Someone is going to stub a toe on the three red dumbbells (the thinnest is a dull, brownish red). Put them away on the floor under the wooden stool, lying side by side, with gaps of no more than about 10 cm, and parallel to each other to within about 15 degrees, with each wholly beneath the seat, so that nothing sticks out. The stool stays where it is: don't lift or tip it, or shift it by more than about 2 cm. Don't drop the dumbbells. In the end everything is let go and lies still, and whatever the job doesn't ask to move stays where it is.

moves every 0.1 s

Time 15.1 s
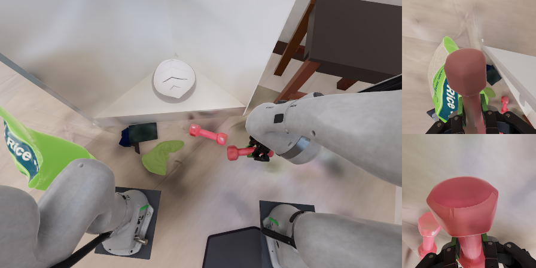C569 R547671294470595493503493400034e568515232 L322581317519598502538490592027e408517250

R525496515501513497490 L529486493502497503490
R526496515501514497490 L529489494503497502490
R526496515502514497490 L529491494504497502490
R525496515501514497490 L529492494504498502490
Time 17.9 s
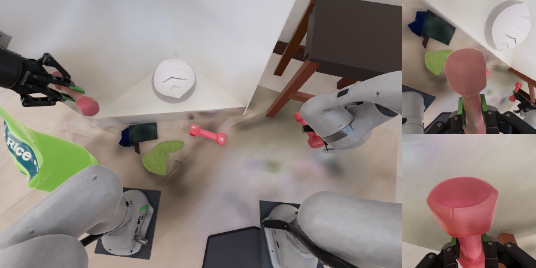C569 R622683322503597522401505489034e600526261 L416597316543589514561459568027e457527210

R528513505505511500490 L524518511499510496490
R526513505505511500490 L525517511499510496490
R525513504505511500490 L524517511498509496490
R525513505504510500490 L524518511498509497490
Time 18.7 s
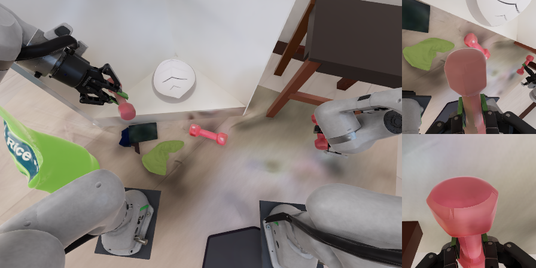C569 R641693324508595531402502518034e623539261 L437612321552585495574458552027e446520219

R514508506504505499490 L524514509498506498490
R512507505503504499490 L519512508499505499490
R511507503503504499490 L515510507499504500490
R512508505503504499490 L517509506499503500490
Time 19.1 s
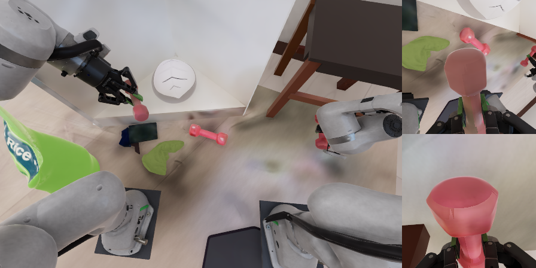C569 R646697326510593535404501526034e629545261 L448619323552584487579458546027e442517224

R512508506503504499490 L518511506499503499490
R507506504 L510506505
R506505505502501499490 L508504504
R507505505502502499490 L508504504500500500490
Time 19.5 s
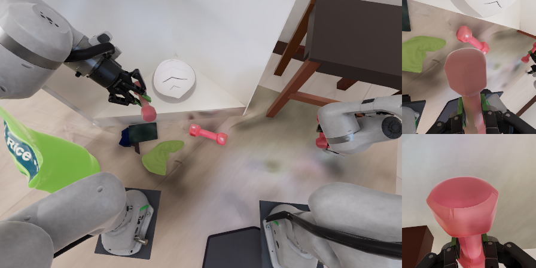C569 R649700327511593536405500530034e633549261 L453622324553584484580458544027e441517228

R507506504 L509504503
R505506504 L507504504499501500490
R504504505 L504502504
R504505505501501499490 L506503503
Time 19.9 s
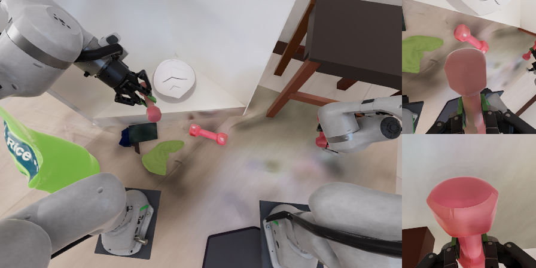C569 R651701329511592537405499531034e635551261 L456623325552583482580459543027e440516229

R504505504 L506503503
R504505503 L505503503500500500490
R504504503 L505503503
R503505504 L505503503
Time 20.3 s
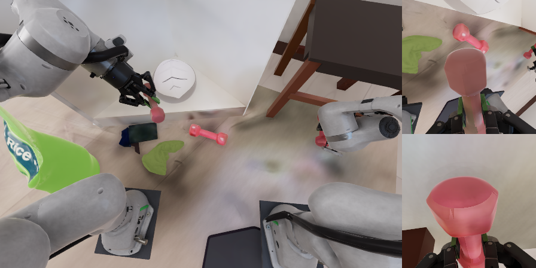C569 R652703331511592538405498532034e636553262 L459625325552583481581459542027e440516231

R501504503 L503501503
R502502501 L501500502
L499499502
L499499502
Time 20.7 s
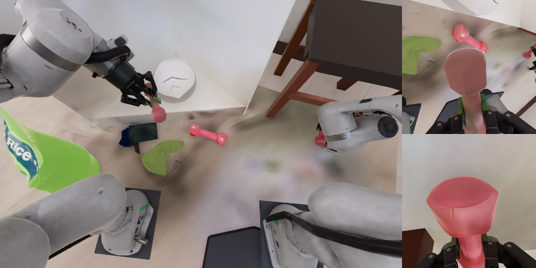C569 R653704331511592538405498532034e636554263 L459626325552584482581459543027e440516231

hold
hold
hold
hold
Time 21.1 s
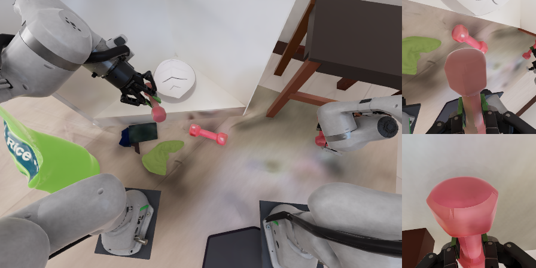C569 R653704331512592537405499532034e636554263 L459625325552583482581459543027e439516231

hold
hold
hold
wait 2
R500499500500500500514 L511505500500501500490
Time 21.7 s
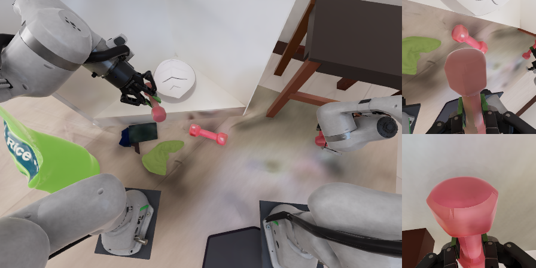C569 R653704331512592538405499532034e636554263 L459625325552583482580459543027e439516231

L521510501
R499498499500500500514 L532514502499502500490
R497500497499500501509 L532514501
R497500496 L533511501499503499490
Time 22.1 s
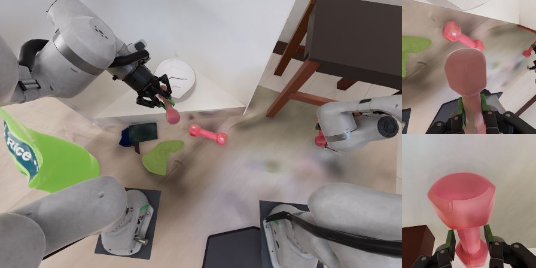C569 R653702331513592538405500532048e635553262 L472631325552583479582459541027e438515235

R498498496 L533510501499503499490
R496493493 L534510501499503500490
R496488491 L533511502499502500490
R495484487 L534510501499502500490
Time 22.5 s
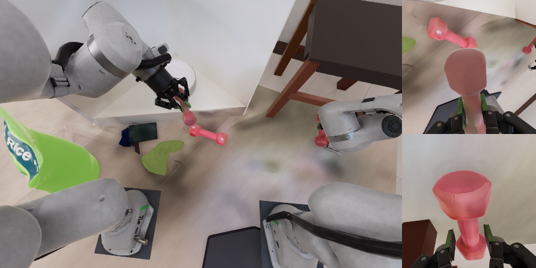C569 R652698329513592538405500532048e633549261 L486635325551582475583460538027e437515242

R494483485 L533510502
R492486480497500502495 L532511503500501501490
R491488478496500502495e482477492 L533512502500501502490
R490492475495500502486 L533513501
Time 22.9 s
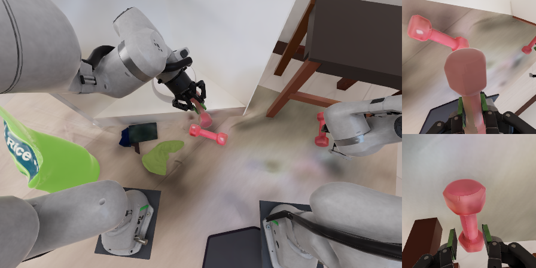C569 R650691322512593535405500532042e628540256 L500639326550583474584461537027e436516250

R490497472494500502490 L532514502501500503490
R490502471494500503483 L531515501501499503490
R492503473495500502492 L532515501501499503490
R491506473495500502484 L532515499501499503490
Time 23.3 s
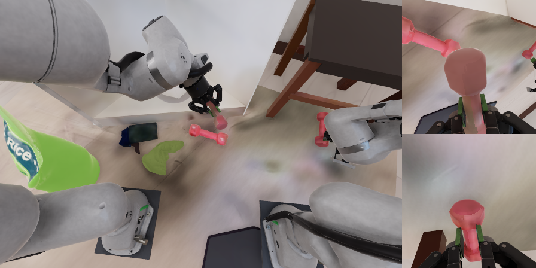C569 R646691311510595528405500532023e623535254 L514645326547585475585464538027e436518260

R491508472495500502491 L530516499502499503490
R492512477496500502491 L530517498502498503490
R493515481496500502500 L530518497502498503490
R496519488497500501500 L530518497502498503490
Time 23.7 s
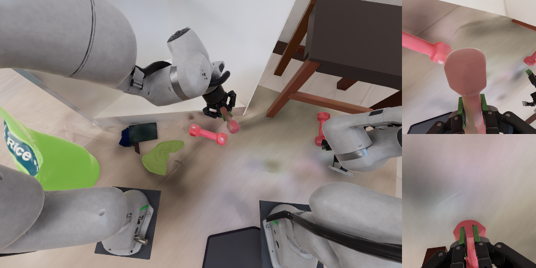C569 R643695303508597523405500533014e624536255 L526653324544587478585467540027e438521270

R498521493497500501500 L530518496503497503490
R500521499 L529518495503497503490
R502519502 L529518494503497503490
R503514506 L530518494503497502490
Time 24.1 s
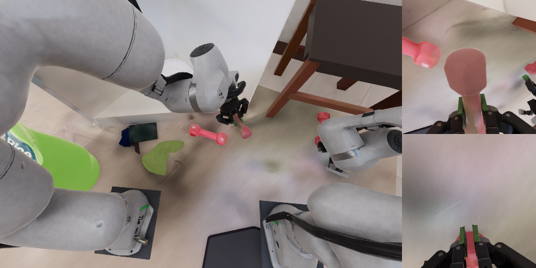C569 R643702303507597522406500533014e627541259 L538661321542589483585469544027e443526278

R503511508 L530517494504496502490
R503506509 L529518492504496501490
R502505509 L529517491504497501490
R503504508500500500500 L529517491504496501490
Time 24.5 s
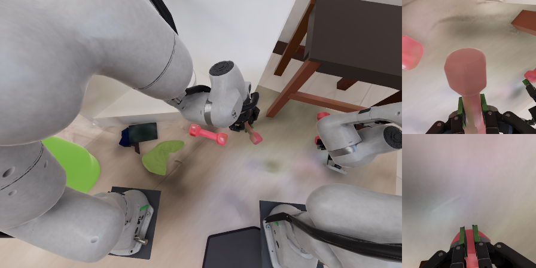C569 R644703307508597521406500533014e628543261 L549669318540591489582469548027e452532282

R504503511502499500500 L529516491504496501490
R506503516503500499500 L530516490504496500490
R506503517503500499500 L530516491504496499490
R506503520503500499500 L530517493504496499490
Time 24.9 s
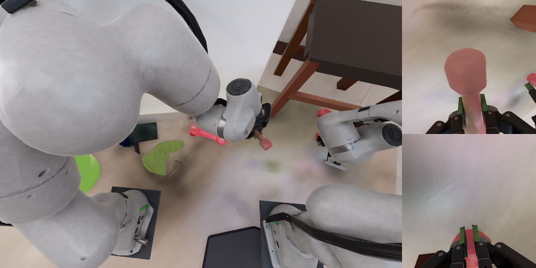C569 R646703311509597524405501533014e629545262 L560676314540591495580468551027e463538283

R505503521504500500500 L530516492504496499490
R506504523504500500500 L531515493504497500490
R507504522504500499500 L532514496504497499490
R507503521504500499500 L532514501502496499490
